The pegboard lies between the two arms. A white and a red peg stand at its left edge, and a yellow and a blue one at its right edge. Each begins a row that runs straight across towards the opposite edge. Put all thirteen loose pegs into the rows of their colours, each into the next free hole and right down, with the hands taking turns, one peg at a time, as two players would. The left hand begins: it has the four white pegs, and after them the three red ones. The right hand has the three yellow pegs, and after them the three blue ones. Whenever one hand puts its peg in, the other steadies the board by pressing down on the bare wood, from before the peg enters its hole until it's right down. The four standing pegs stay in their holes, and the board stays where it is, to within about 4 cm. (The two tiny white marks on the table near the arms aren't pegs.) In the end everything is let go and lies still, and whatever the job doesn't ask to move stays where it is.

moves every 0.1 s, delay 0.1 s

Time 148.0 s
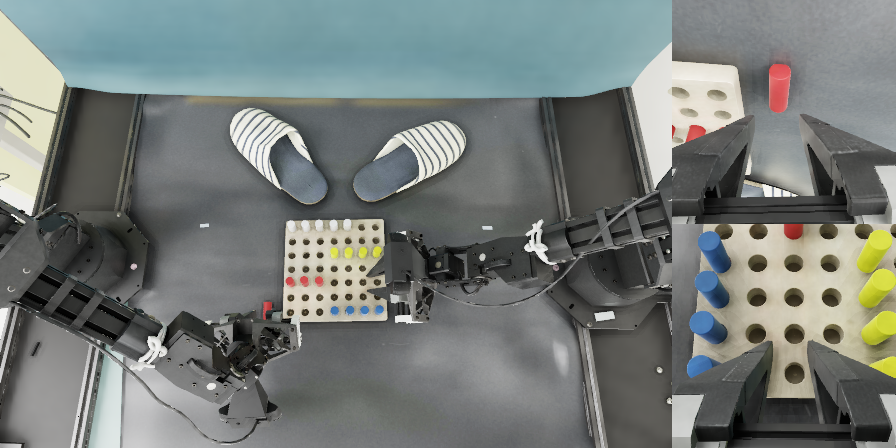C573 R513692279429570498497501600022 L466688264504589545400507494028

R502503503 L499497498
R502503503 L500497497
R502504503 L500498498
R502504502 L500498499
R502504503
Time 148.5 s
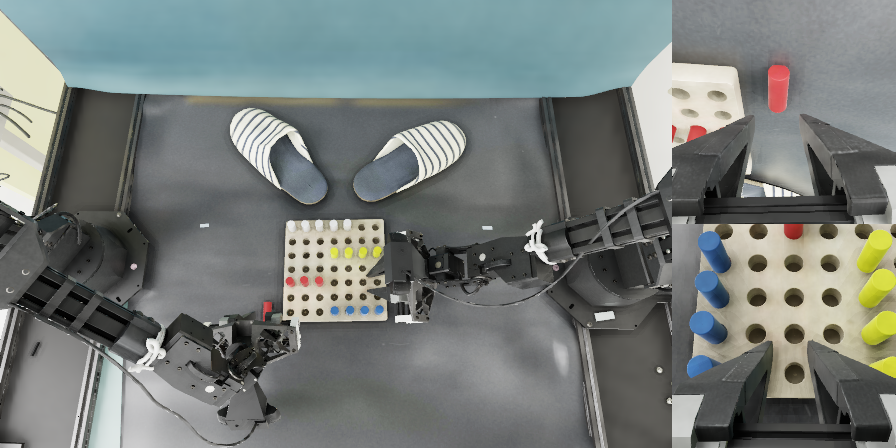C573 R513692279429570498497501600022 L466687264504589546400507494028

R502503503
R502504503
R502504503 L501511499502502503500
R502504502 L502523498504503506500
R502504503 L501528499505503507500
R502504503 L500527500505502507500
R502504503 L499517501503501505500
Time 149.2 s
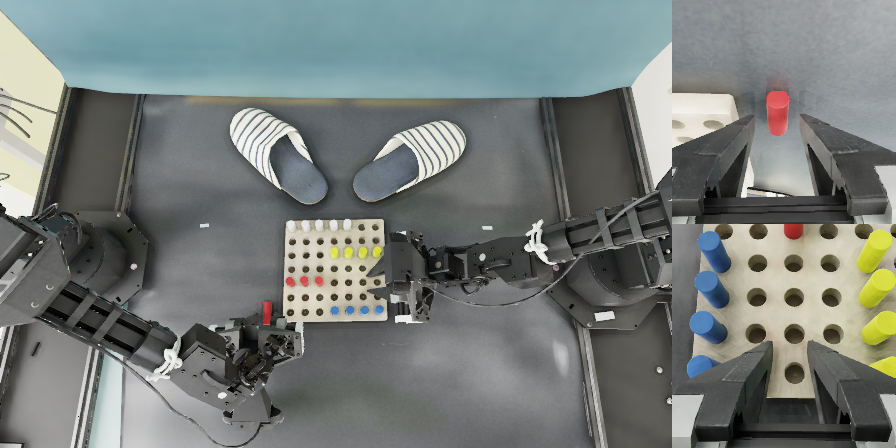C573 R513692279429570498497501600022 L466694263500587549400501497028

R502503503 L499509501
R502504503 L500504501
R502504503 L500504501
R502504503 L499503501
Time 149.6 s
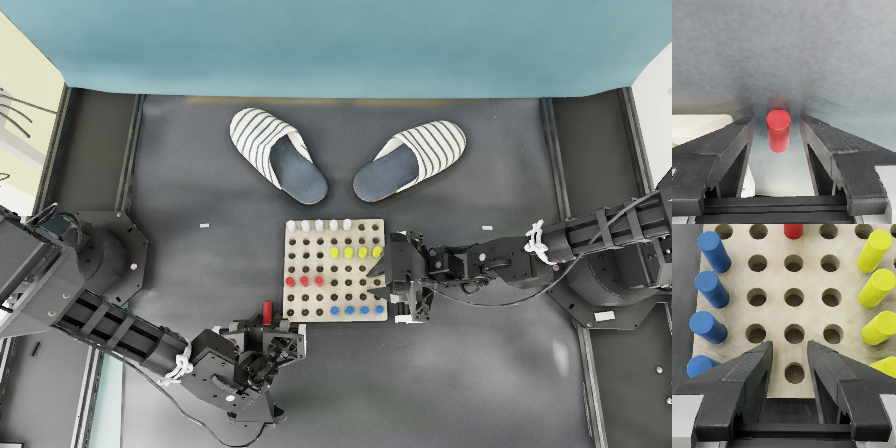C573 R513692279429570498497501600022 L466696263498587550400500497028

R502504503 L499502501
R502504503 L500501501500500500472
R502504503 L500501500500500500472
R502504503 L499501501500500500486
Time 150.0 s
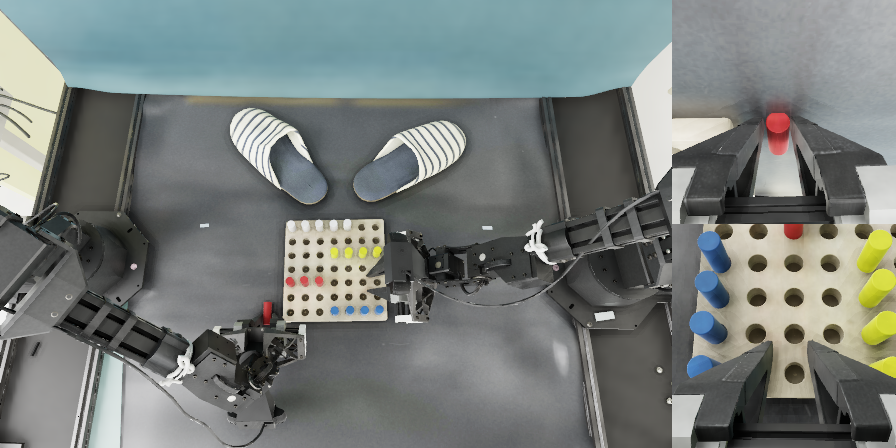C573 R513692279429570498497501600022 L466696263498586550400499498013

R502503503 L499501501500500500490
R502503503 L499501501500500500490
R502504503 L499501501500500500490
R502504503 L501489500495497496490
R502503503 L502477499490495491490
R502503503 L506465498481490484490
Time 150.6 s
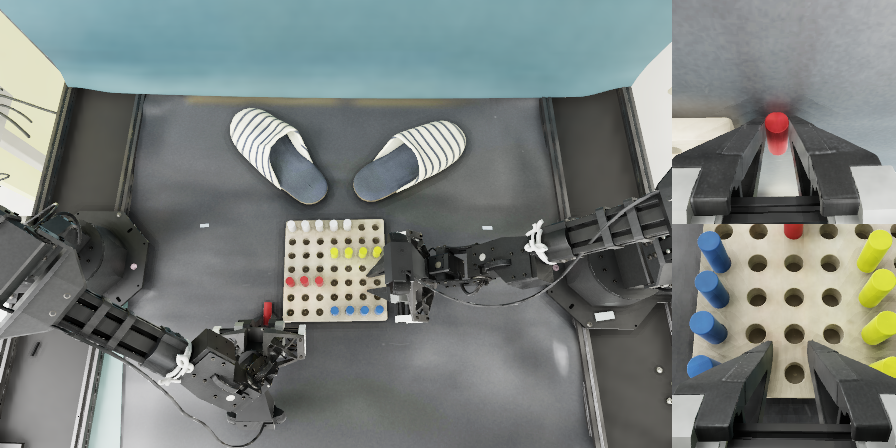C573 R513692279429570498497501600022 L466695263499588548400501497011

R502504503 L509458498474485478490
R502504503 L512456499471482476490
R502504503 L513456498470482476490
R502504503 L516468498470480477490
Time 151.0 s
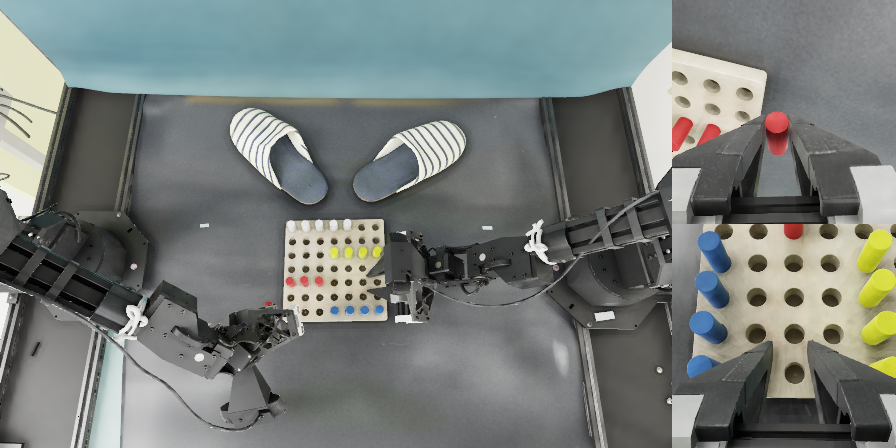C573 R513692279429570498497501600022 L470682261516596522405521478011

R502504503 L519478498470477479490
R502503503 L522489500470475482490
R502503503 L524493502470474483490
R502503503 L527495506471472483490
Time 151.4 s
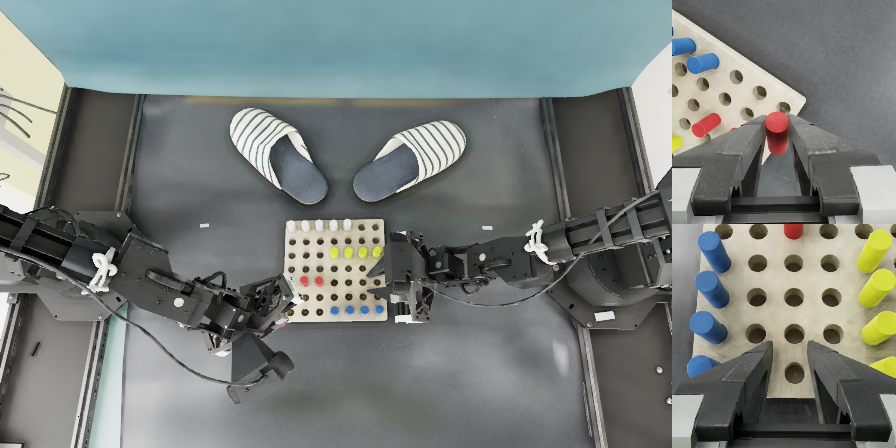C573 R513692279429570498497501600022 L478676261539592494425528440011

R502503503 L528494509472471482490
R502504503 L530494513474470482490
R502503503 L531494518475469482490
R502504503 L529497524477469483490
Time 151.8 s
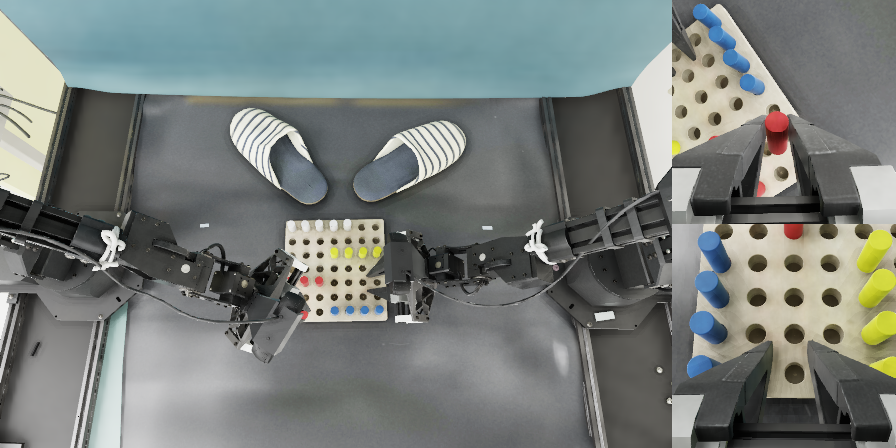C573 R513692279429570498497501600022 L488674264562577485457517411011

R502504503 L527500529479469483490
R502504503 L523506531483472487490
R502503503 L519513532487474491490
R502504503 L511521523493483497490
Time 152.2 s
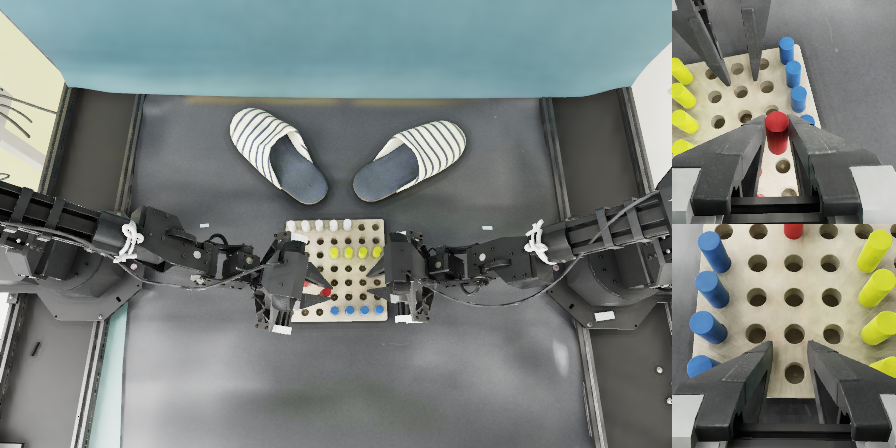C573 R513692279429570498497501600022 L496675273577564492488503401011

R502503503 L507525516497490502490
R502504503 L503518509500496503490
R502504503 L502507504
R502503503 L504499503
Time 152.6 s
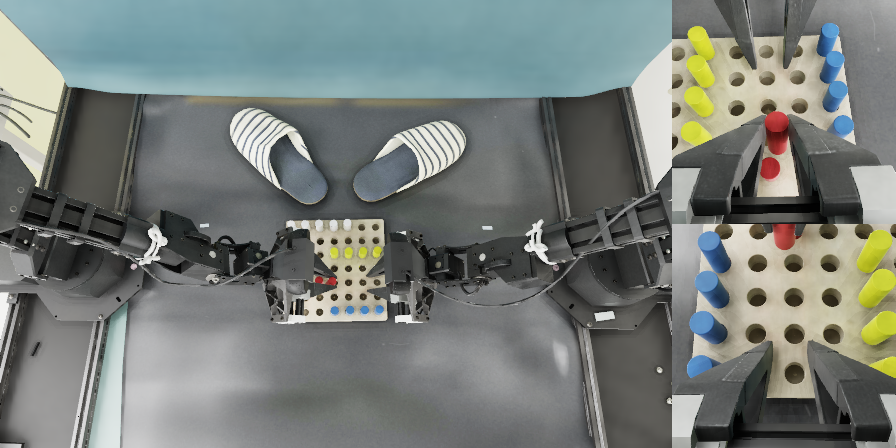C573 R513692279429570498497501600022 L497682277576565498499499400011

R502503503 L504497502
R502503503 L504497502
R502504503 L504497502
R502504503 L503498502
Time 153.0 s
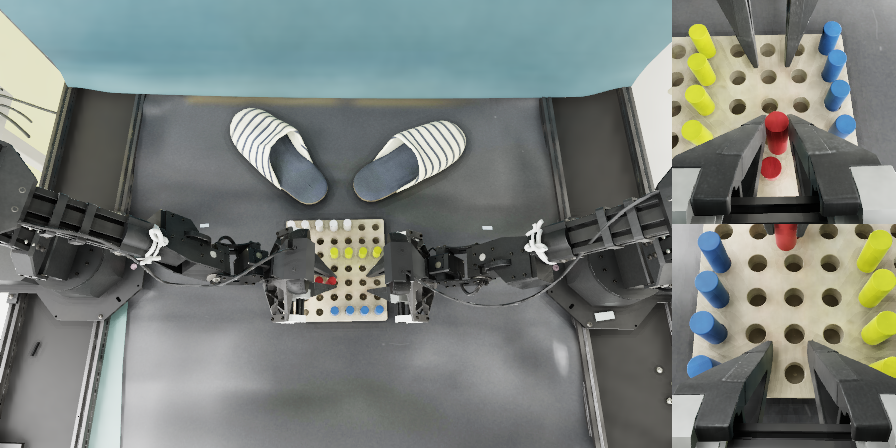C573 R513692279429570498497501600022 L498682277576565499499499400011

R502504503 L503498502
R502504502 L501499502
R502504503
R502503503
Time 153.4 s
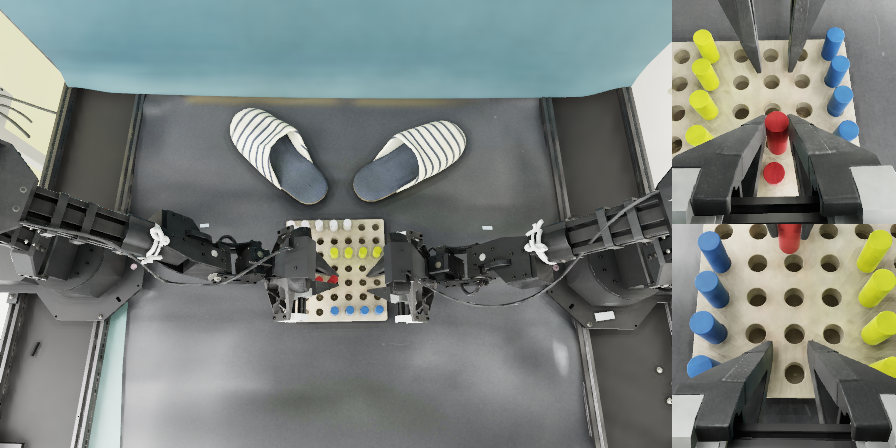C573 R513692279429570498497501600022 L498682278577564499500499400011

R502503503
R502504503 L502502501
R502504503 L503506503500499501490
R501503503 L503506503
R502503503 L502506502
R502503502 L500506500
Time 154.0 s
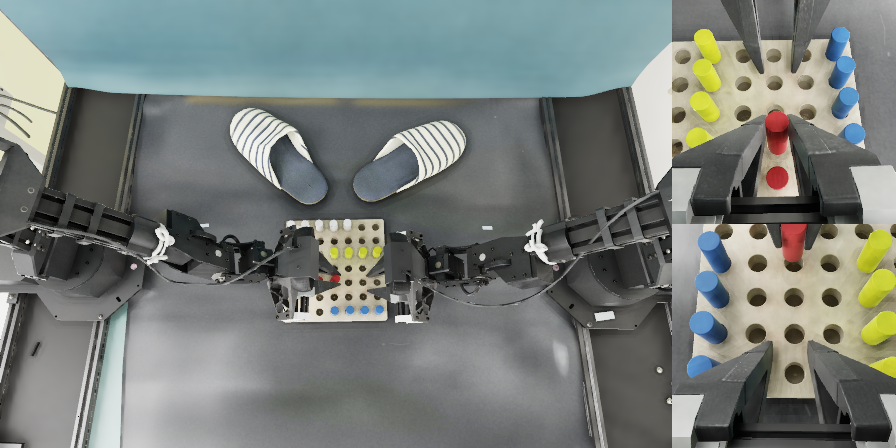C573 R513692279429570498497501600022 L499683279576565500500499400011

R502504503 L501505500500500501490
R502504503 L500505500
R502504503 L500505500499500502490
R502503503 L500506500
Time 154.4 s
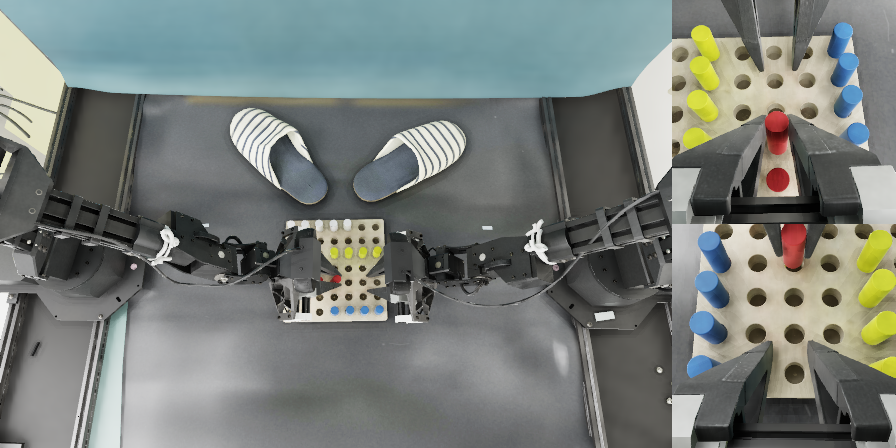C573 R513692279429570498497501600022 L499685279576565500500500400011

R502503503 L500506501
R502503503 L499507500500500502490
R502503502 L499507500
R502503503 L499505500
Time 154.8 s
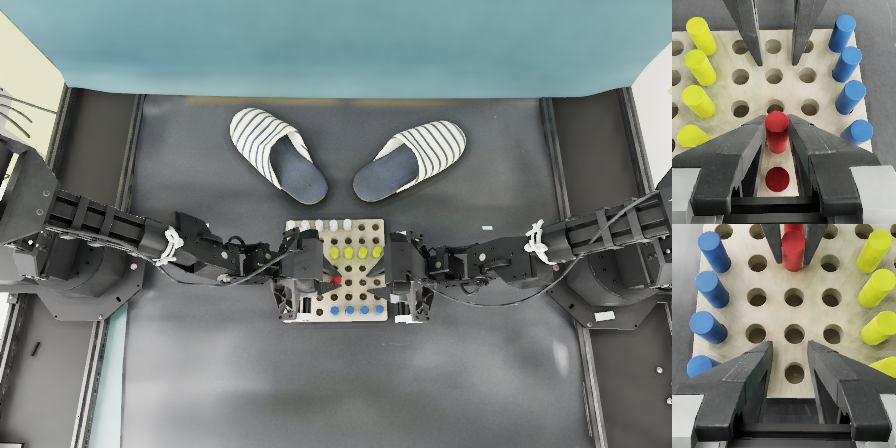C573 R513692279429570498497501600022 L499687279575567499500499400011

R503505503 L498506500500500502490
R502504503 L497506501
R502503503 L497506500
R502503503 L497505499
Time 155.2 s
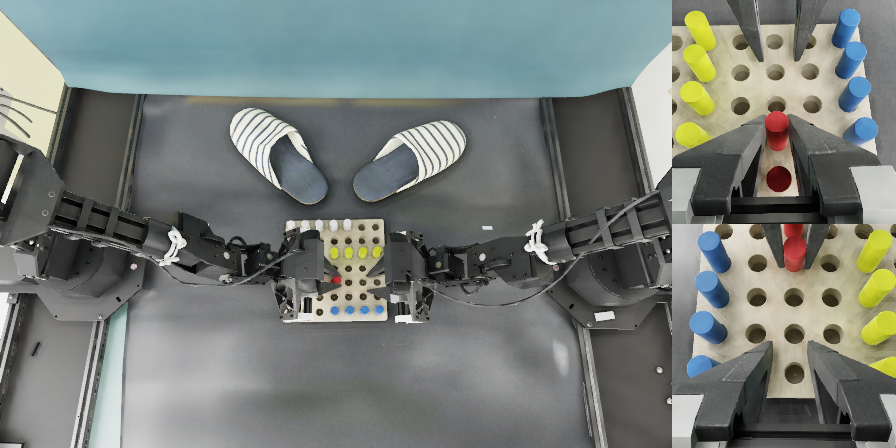C573 R513692279429570498497501600022 L499688279574567500500500400011

R502503503 L497505499
R502504503 L497505499
R502504503 L497504500
R502503503 L497505499
R502504503 L497505499
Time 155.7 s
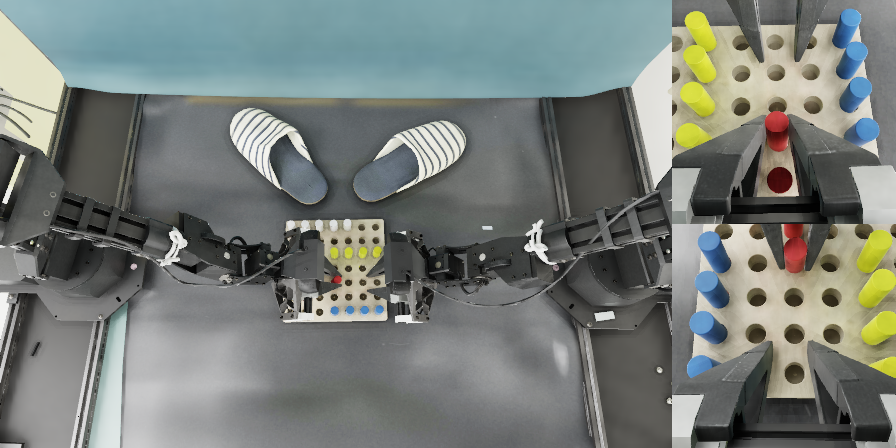C573 R513692279429570498497501600022 L500688279574567500500500400011

R502504503 L497504499
R502503503 L497504499
R501504503 L497504500
R502504503 L497504500
R502503503 L498503500
R502504503 L497503499
R502504502 L497504499
R502503503 L497504500
R502503503 L499502500500500501514
R502504503 L500499500500500500512
R502503503 L500488500500500498509
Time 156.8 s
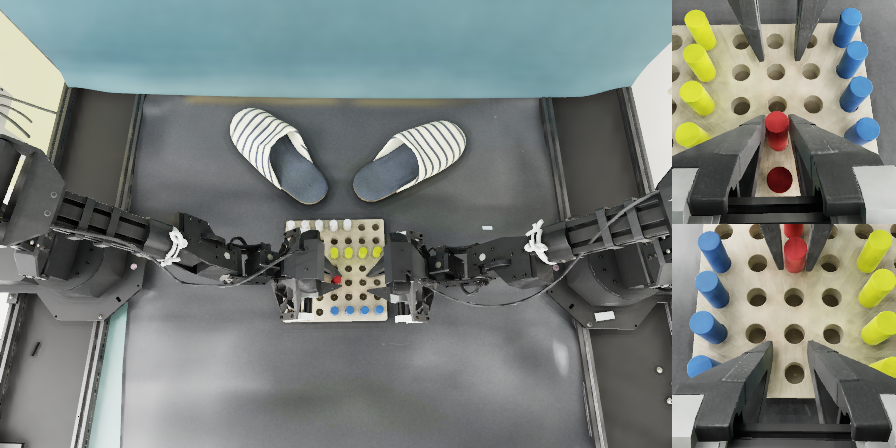C573 R513692279429570498497501600022 L499689279574567500500499400017

R502504503 L501475499499500494500
R501491501500500502500 L497459499499501490500
R500479500499500505500 L492449500499501488500
R503462500499500510500 L477452500499501490500
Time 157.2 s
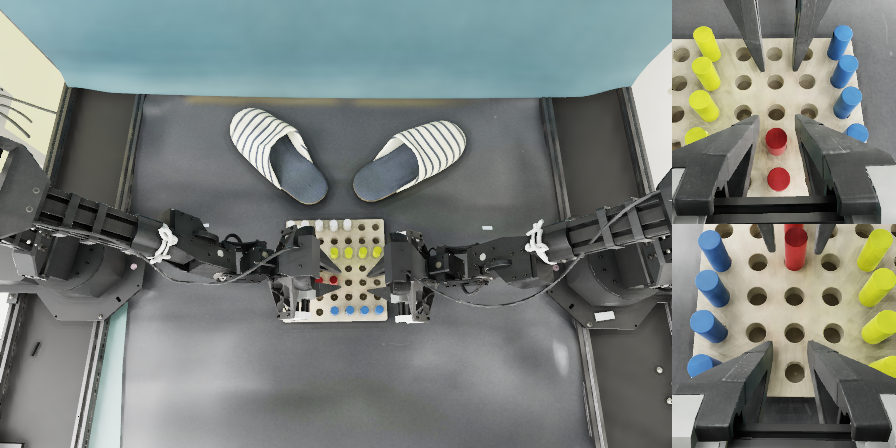C573 R514691278429570497497501600022 L499680279578562499500498400022

R506449501499500513500 L464461500499501492500
R520452501499500513500 L458473499500502494523
R533461501499500510500 L459481498500502496523
R538472501499500508523 L467486498500502497513
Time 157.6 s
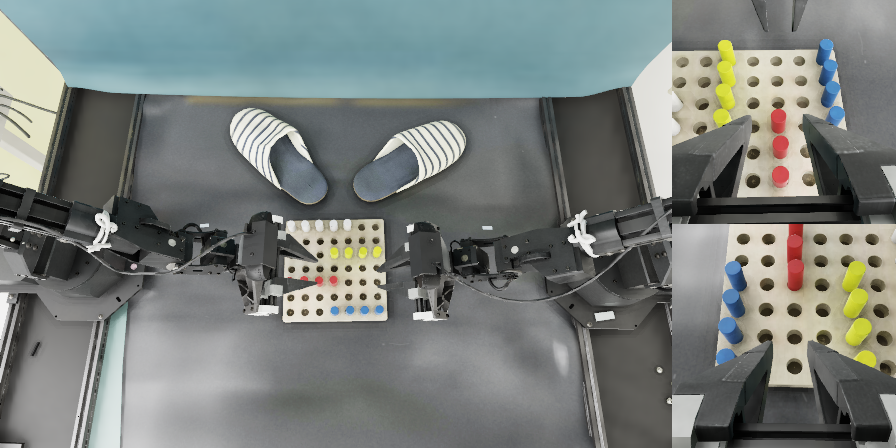C573 R519678279422562496496501600022 L488670280582557498499498400038

R538479500499500507523 L475489497500502497500
R530485500500499506514 L485495497
R521488499500499505500 L492498497
R511493500500499503500 L497499498
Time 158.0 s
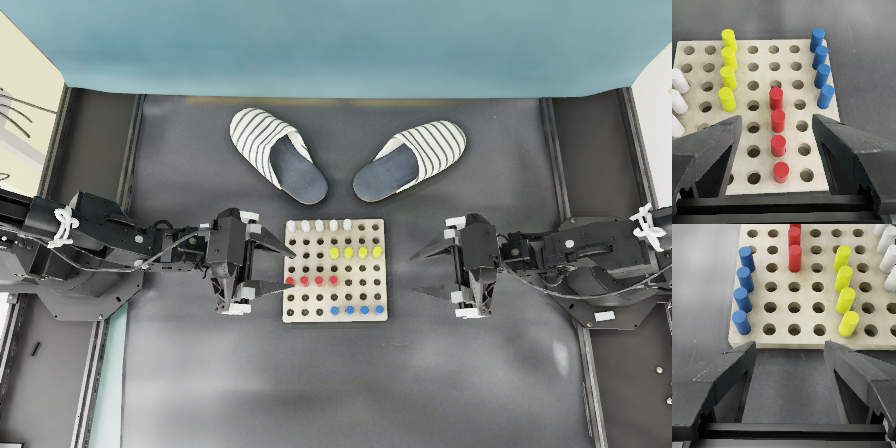C573 R532671279418556495496502600044 L480667279584555497498497400045

R504496500 L498498497
R501498500 L498498497
R499498501 L498498497
R499497501 L498499498
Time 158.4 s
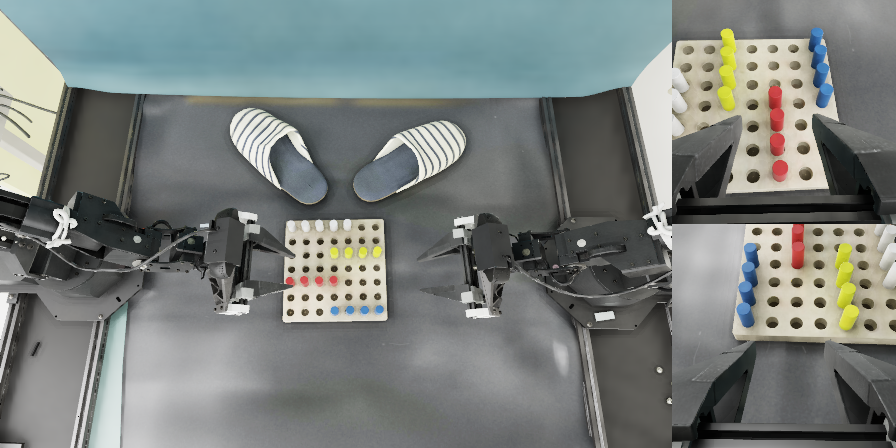C573 R533670279417556494494501600044 L480667279584554497498497400045

R500498501
R499498501
hold
hold
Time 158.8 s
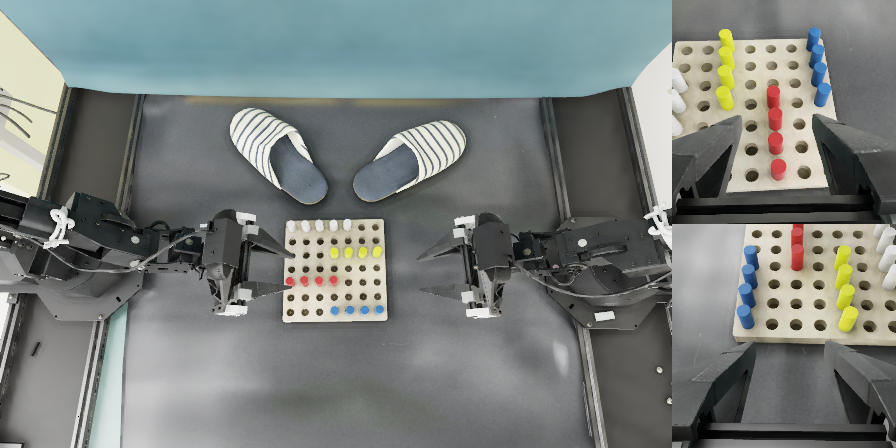C573 R533670279417555495495502600044 L480667279584554496497498400045

hold
hold
hold
hold
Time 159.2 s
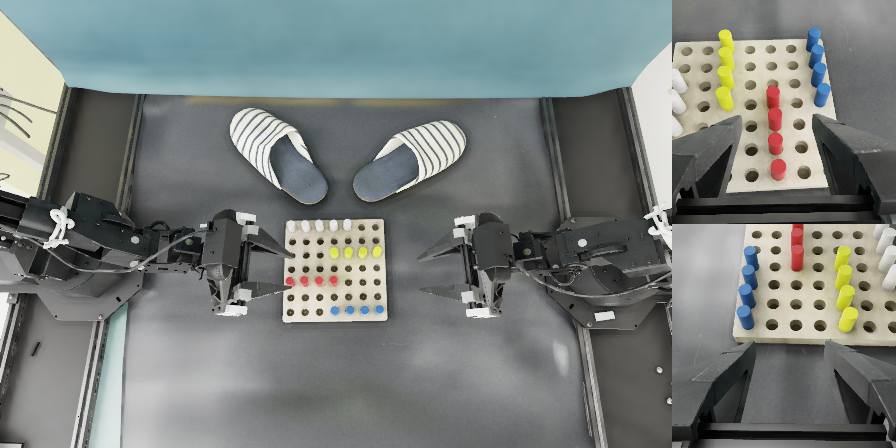C573 R533670279417555495495502600044 L480667279584554496497498400045

hold
hold
hold
hold
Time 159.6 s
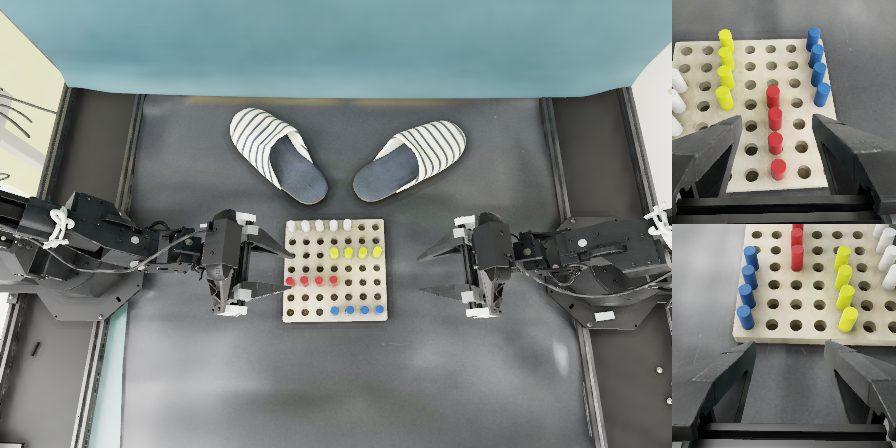C573 R533670279417555495495502600044 L480667279584554496497498400045

hold
hold
hold
hold
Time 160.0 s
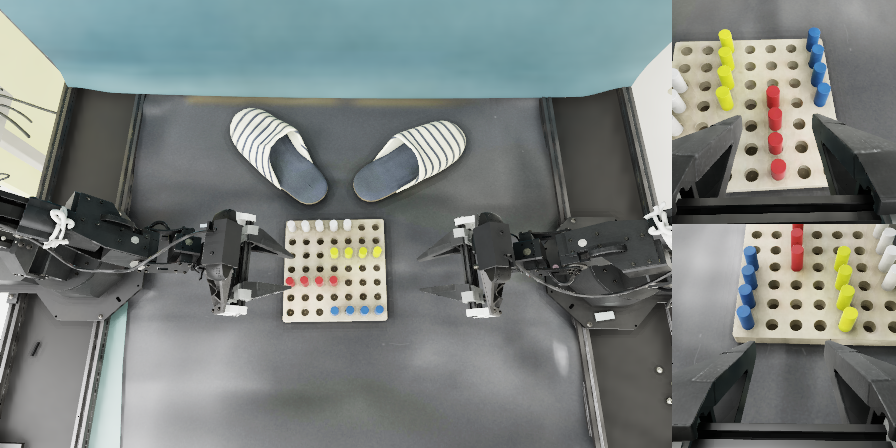C573 R533670279417555495495502600044 L480667279584554496497498400045

done
